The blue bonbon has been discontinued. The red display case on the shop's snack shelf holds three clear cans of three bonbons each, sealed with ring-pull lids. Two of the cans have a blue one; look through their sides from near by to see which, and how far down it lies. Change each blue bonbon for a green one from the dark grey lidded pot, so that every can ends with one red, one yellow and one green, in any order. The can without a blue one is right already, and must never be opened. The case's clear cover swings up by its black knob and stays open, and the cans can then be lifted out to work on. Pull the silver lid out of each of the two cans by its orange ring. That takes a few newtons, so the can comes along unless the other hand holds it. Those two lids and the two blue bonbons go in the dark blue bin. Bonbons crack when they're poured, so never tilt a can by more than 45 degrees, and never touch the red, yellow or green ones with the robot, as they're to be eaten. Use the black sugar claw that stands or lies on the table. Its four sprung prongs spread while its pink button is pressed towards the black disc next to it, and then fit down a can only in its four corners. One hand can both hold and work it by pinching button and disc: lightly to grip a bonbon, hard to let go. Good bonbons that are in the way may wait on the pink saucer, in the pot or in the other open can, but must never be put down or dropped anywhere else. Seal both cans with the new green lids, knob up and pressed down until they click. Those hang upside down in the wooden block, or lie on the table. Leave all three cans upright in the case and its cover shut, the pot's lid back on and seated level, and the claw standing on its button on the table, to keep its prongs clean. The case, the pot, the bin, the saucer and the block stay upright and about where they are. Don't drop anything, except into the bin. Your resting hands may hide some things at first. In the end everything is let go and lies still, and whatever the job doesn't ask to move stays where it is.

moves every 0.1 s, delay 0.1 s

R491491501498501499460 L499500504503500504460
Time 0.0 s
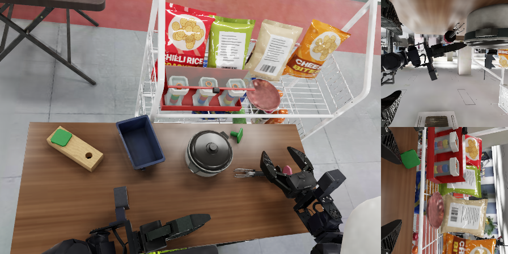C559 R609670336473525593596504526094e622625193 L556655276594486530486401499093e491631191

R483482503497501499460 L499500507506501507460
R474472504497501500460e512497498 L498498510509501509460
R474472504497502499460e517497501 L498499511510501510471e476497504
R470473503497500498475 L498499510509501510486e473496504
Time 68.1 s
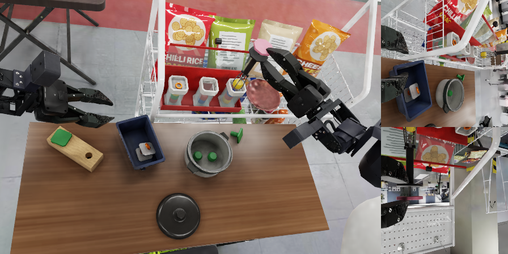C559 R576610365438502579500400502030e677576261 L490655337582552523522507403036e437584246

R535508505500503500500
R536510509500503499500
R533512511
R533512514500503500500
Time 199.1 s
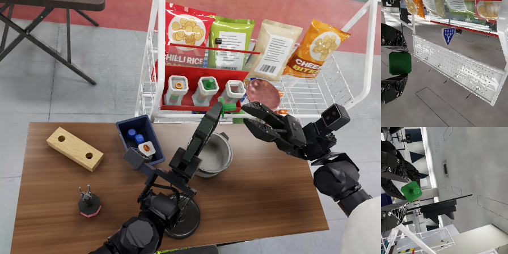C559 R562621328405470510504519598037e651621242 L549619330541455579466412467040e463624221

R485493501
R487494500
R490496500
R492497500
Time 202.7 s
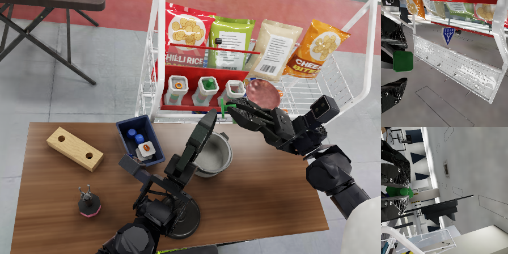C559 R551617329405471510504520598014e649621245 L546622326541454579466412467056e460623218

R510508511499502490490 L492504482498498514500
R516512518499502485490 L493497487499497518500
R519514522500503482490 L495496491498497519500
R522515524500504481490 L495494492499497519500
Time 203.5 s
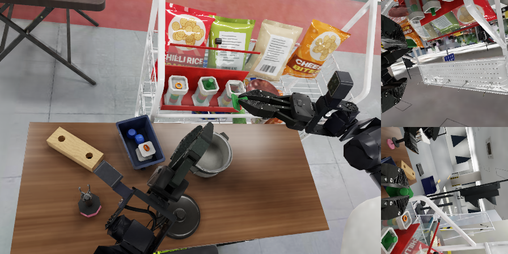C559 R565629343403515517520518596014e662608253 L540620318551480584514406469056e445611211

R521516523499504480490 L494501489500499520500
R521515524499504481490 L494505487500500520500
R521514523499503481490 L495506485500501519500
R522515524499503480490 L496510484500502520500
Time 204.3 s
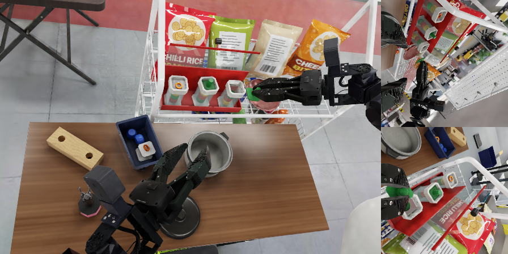C559 R584643362429566524536505593014e664594269 L537626306556511582562429467056e433596207

R515511518499502485490 L496520479500504519500
R508506510500501492490 L496523477501505519500
R501501504 L496525476501506519500
L497528474500506518500
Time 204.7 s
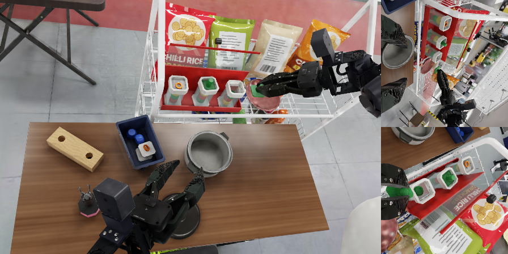C559 R589646367441576526539499592014e660591275 L535635298556525579577449461056e430589205

L497528474500506517500
L497529474500507516500
L497529475500507516500
L497530476500507515500
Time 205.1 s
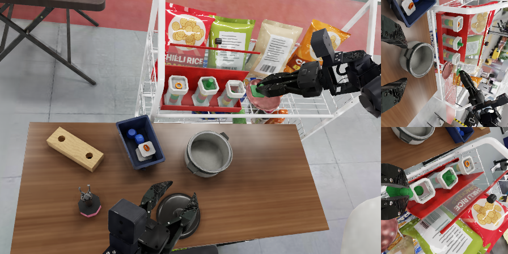C559 R589646367441577526539499592014e660591275 L534646288556538574583470453056e428584204

L498529475500507514500
L497530475500506514500
L497529477500506514500
L499519485499504508500
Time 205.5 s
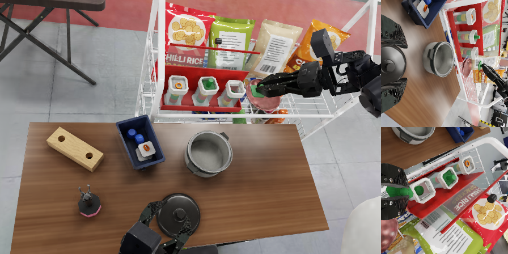C559 R589646367441577526539500592014e660591275 L533656280554548569583485445056e428583203

L501515490499503506500
L502518490500504507500
L502517491501503507500
L501514494500502505500
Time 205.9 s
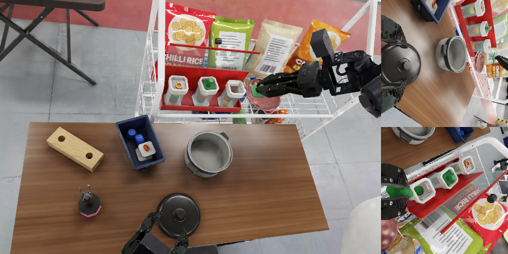C559 R589646367441577526539500592014e660591275 L533664274552555566580496440056e429585203

L503511498
L504509502e505510496
L504507503500501501500e505510496
L503506503
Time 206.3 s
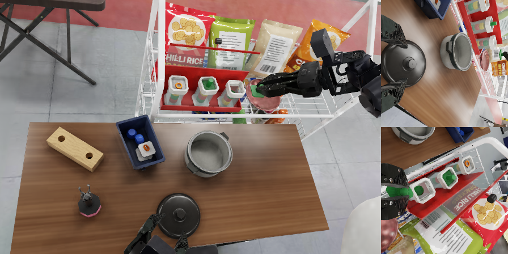C559 R589646367441577526539499592014e660591275 L534668274551557564579499438056e430589203

L503506503
L504506504501500501500
L503505504
L501503503
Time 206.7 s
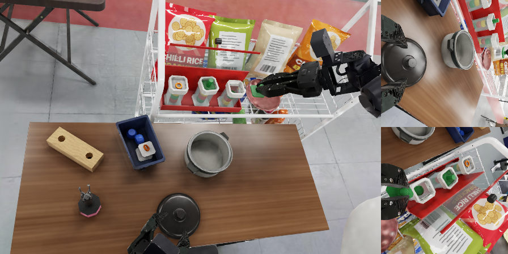C559 R589646367441577526539499592014e660591275 L536671275551557564578499438056e431591203

L499501501
hold
hold
R491501503 L504506506500500500489
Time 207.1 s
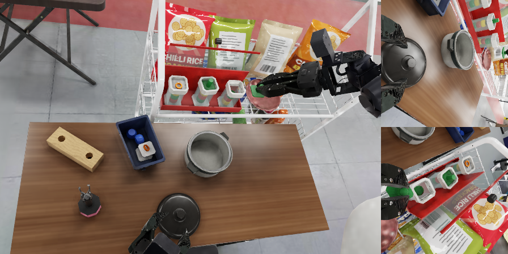C559 R589646367441577526539499592014e660591275 L536671275551557564578500438056e432593203

R483501506499501500490 L508512512500500500489
R478501506 L509513514500500500491
R482500507 L508510512
R485501506 L506507509
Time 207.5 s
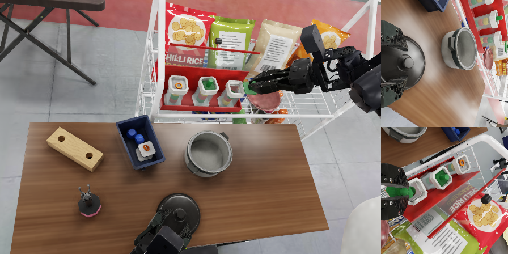C559 R582647369441577525540500592014e656593278 L538675279551557564578500438046e434598204

R488501505 L505506507
R491501504499501501490 L504505506
R494502503 L502503504
R495504502 L500501502
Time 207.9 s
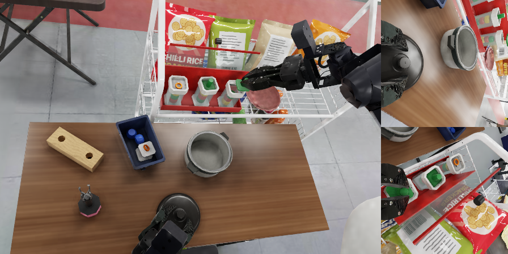C559 R577647371441576525540501592014e652594281 L540677281551557564578500438045e436601205

R495504502
R495505502
R496505502
R497503501
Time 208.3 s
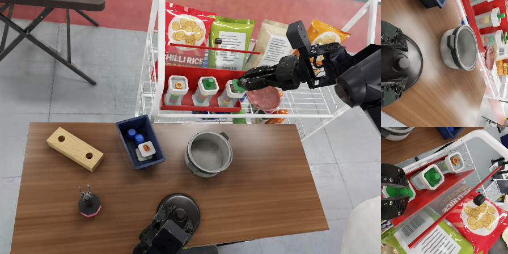C559 R575649372440576525541501591014e650594282 L540677281551557564578500438045e437601205

R500501501
hold
hold
hold
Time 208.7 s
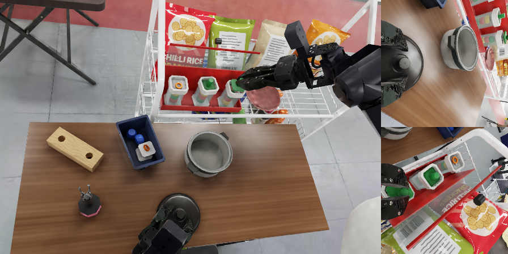C559 R575649373440576525541501591014e649595282 L540678281551557564578500438045e437601205

hold
R500501500
R500502500
R500505499
R500507499
R500510499
R500510499
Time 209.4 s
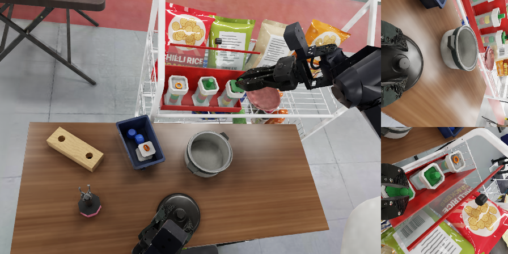C559 R575651373440576525541501591014e649595282 L540677281551557564578500438045e437601205

R500509499
R500508499
R500508500
R501510499
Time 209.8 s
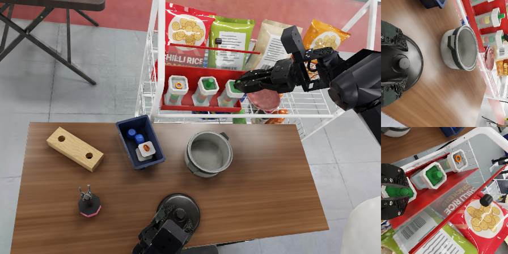C559 R575653373440576526540501591014e649596281 L540677281551557564578500438045e437601205

R501509498
R501505498
R500503499
R500503499
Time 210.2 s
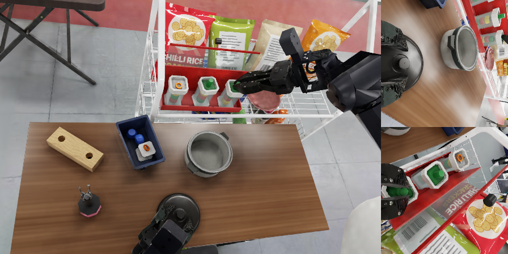C559 R575655373440576526540501591014e648597281 L540677281551557564578500438045e437601205

R501503499
R501503499
R501503498
R501503498
R501503498
R501503498
R501503498
R501503498
R501503499
R501503499
R501503499499500500523 L500500500500500500460
R501503499499500500523 L500500500500500500460
R500502499500500500520 L500500500500500500464
R499499500500500500509 L500501499500500500480
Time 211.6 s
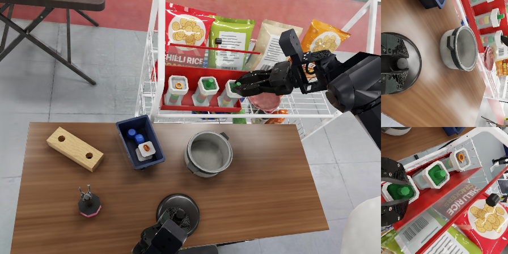C559 R575655373440576525541501591029e648597281 L540677282551557565579500438021e437601205

L500502499500500501480
L500502499500500501480
L499503498
L499503498
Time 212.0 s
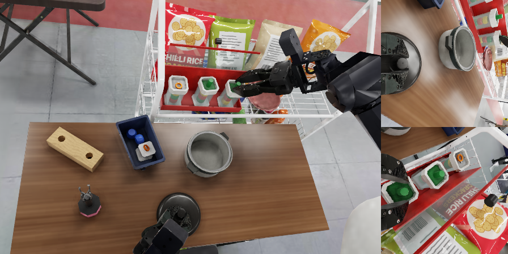C559 R575655373440576526541501591034e649597281 L541677282551556565579500438021e437601205

R509490496 L499490498
R517480493 L499476499
R510470497502507500500 L505460514500502500490
R496466501503513501500 L511453527501503500490
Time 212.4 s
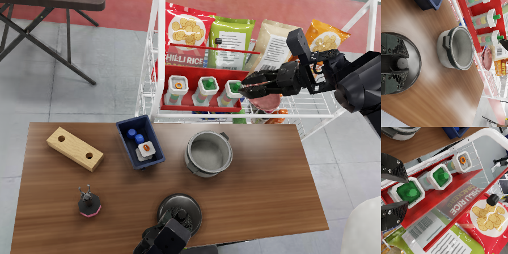C559 R579652371442577526543502590035e651596280 L541672281551558563578499438021e435599206

R486470500503512502500 L512456533502503499490
R485476502503511502500 L512464529502503499490
R485479502502511502500 L511469527502503500490
R489484502502506502500 L508477519502502500490
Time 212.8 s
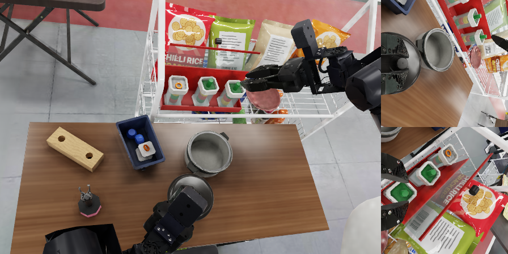C559 R576643371448577538559500581035e649599279 L545658291554559561575499434021e435599214

R488480504503509502500 L509479523502502499490
R486477505503516501500 L512480527501504500490
R476470502503517503500 L514479536502504500490
R478469503503517504500 L514483536502504500490e517515527
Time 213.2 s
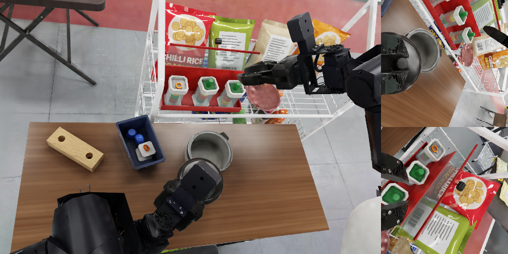C559 R571638371455576548572499569035e639605280 L550650300557558558572500431021e439602222

R484468507503520503500 L514493535501504499490e519515524
R482466506503522502500e465502511 L514498535501503499490
R479463505502525503500e453506508 L512506534501503500490
R478460505502527503500e451507506 L514509531501504500490
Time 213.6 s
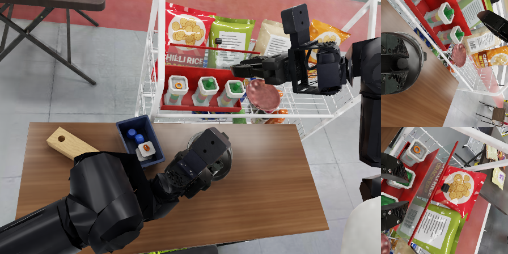C559 R566632372463574556582498557035e632606283 L554649312560558556569499427021e445607231

R478458504502529503500e453505505 L511517524
R479462502501528503500e460502505 L508519517500502500490
R484473499500520502500e478498505 L505514508
R485486502500514502500 L502509504
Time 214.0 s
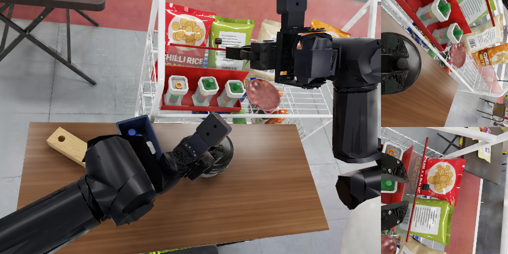C559 R559620374481571568596499528035e618607285 L559655323562557553565499424021e451610238

R491492510501512501500 L502506501
R490494509501508501500e502489509 L501507499
R497498509501504500500 L501504498
R499501508 L501502498
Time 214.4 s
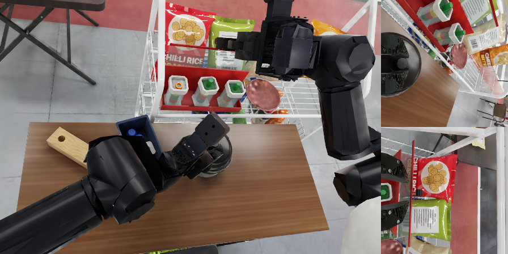C559 R554618376489570570599500515035e616605287 L559657324562557553565500424021e451610239

R501502508e512490506
R501501508e516488507
R503501508
R499501507
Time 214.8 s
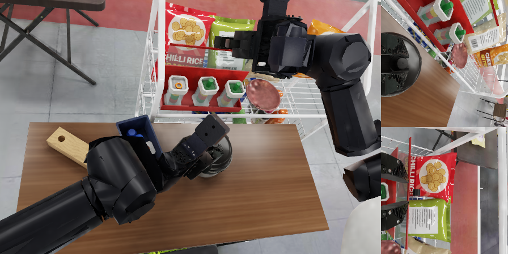C559 R554620378490571570599500514035e620602289 L559657324562557553565500424021e451610238

R501499506
R501497503e508493504
R500496502e508493504
R501495503
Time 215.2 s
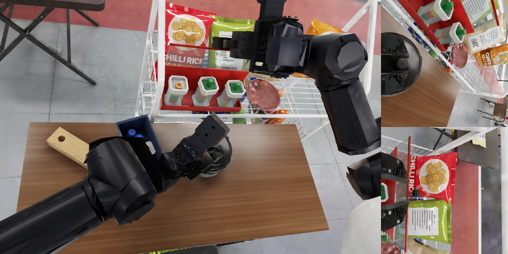C559 R554621379490571570599500514035e621601289 L559658323562557553565500424021e451611238

R500495502
R501495502
R501495502
R500495502
R501495502
R501496502
R501496502
R501496502
R501496502
R501496502
R500496501
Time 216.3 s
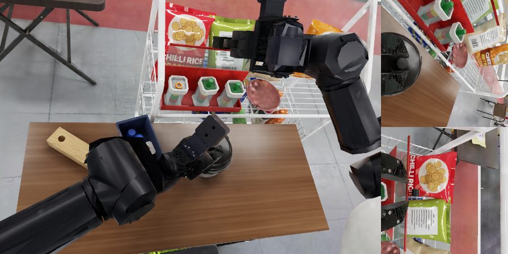C559 R554621380490571570599500514035e622600290 L559658323562557553565500424021e451611238

R500497501
R500498501
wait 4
R499505507 L500504500
R499510511500501500500 L500508500
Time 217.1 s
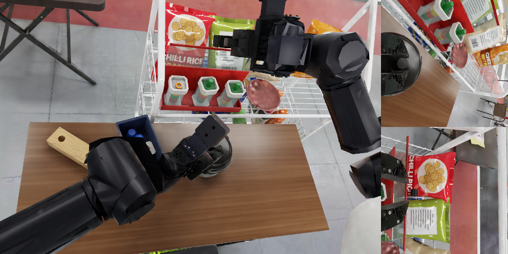C559 R554621380490570571599500514035e622600290 L559657323562557553565500424021e452611238

R499511510 L499509500
R498510508 L499507500
R498508507e503493504 L499505500
R499507506e504493504 L499505500
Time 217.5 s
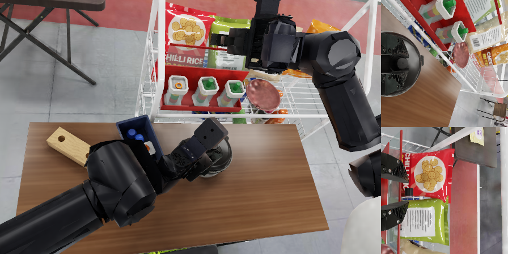C559 R553624384490570571599501513035e621599291 L560660323563557553565500424021e452611238

R500506506 L499505500
R500506505500501499500 L499505501
R500507505 L499505501
R498506504 L499506500
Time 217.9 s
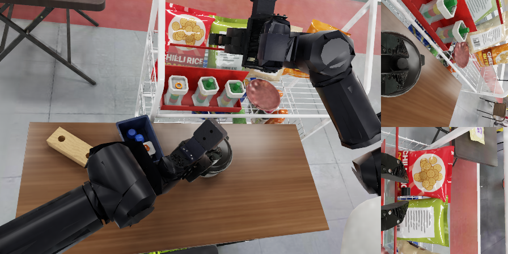C559 R553626387491570571599500512035e621597292 L560661323563557553565500424021e452611237

R499504503 L498506500
R499502501 L498505499
Re503496502 L497505499
Re503496502 L497505499
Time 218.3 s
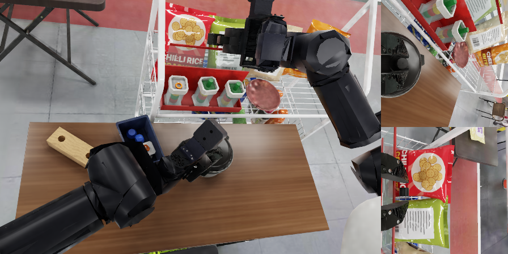C559 R553627388491570571599500512035e621597292 L560661323563556554565500424021e452612237

L498505499
L498505499
L497505499
L497505499
L498505499
L498505499
L497505499
L497505499
L498505499
L498505499
R500500500500500500474 L497503499
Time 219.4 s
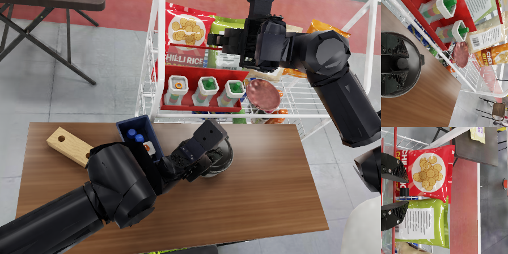C559 R553628388491570571599500512035e622596292 L560661323563556554565500424021e452612237

R500500500500500500474 L497502499
R501499492501500500479 L497502499
R502498484503500500492 L497502500
R503500474504500501494 L497502501
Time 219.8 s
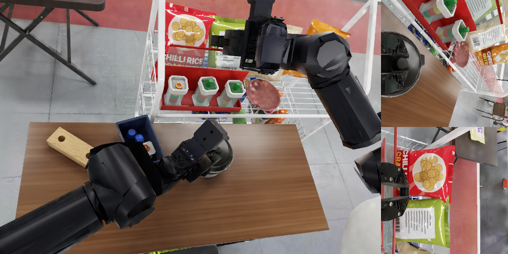C559 R553627386492569572599500512016e623597291 L560661323563556553565500424021e452611237

R503503468505500501494 L497502501
R504509467505500501493 L498502501
R504514467505500501490 L498502500
R504521469505500501490 L498502500
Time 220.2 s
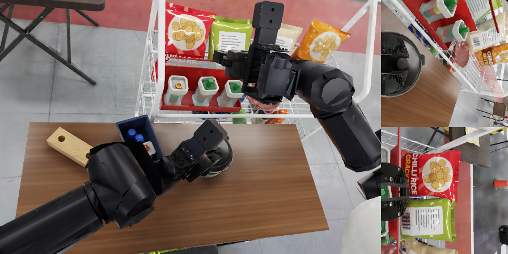C559 R555628374491564577599500512016e630605284 L560661323563557553565499424021e452611237

R503525471504500500490 L498502501
R502520481 L498502501
R502519486502499500490 L498502501
R502517490503500500490 L498502501
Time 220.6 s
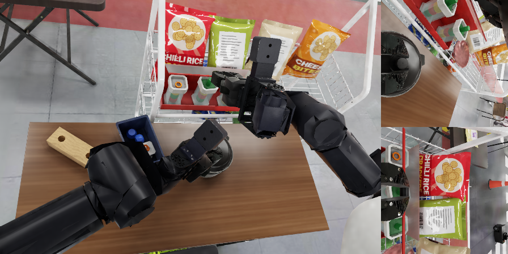C559 R555635366490560579599500512016e634612276 L560661323563557553565499424021e452611237

R502521488502500500490 L498502501
R501515492 L498502501
R501513493501500500490 L498502500
R501509496 L498502500
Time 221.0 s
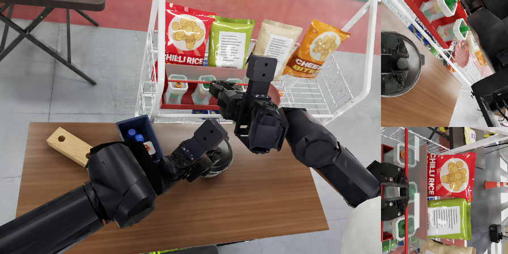C559 R556641363490557582599500512016e637615271 L560661323563557553565499424021e452611238

R501510496501500500490 L498502501
R501508497 L498502500
R501509497501500500490 L498502500
R501508497 L498502500
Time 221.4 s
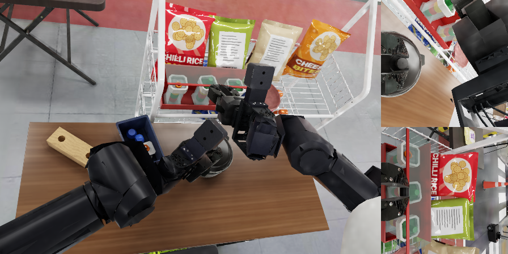C559 R556644361490555583599500512016e638616268 L560661323563557553565499424021e452611238

R501507497 L498502500
R500504498 L498502500
R500503499 L498501500
R500502499 L498501500
